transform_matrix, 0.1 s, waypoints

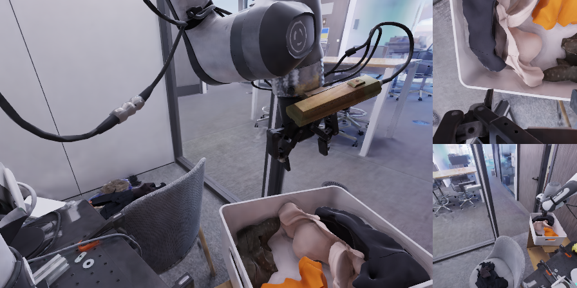R 526 -146 308, 22 -14 -96, -81 53 -26, 86. Camera 96 -289 545, 65 63 -42, 68 -73 -3
matrix: -0.547 -0.807 0.223 0.526 -0.837 0.529 -0.140 -0.146 -0.005 -0.263 -0.965 0.308; gripper: 0.086

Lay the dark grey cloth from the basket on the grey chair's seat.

matrix: -0.529 -0.807 0.261 0.565 -0.848 0.508 -0.150 -0.233 -0.011 -0.301 -0.954 0.284
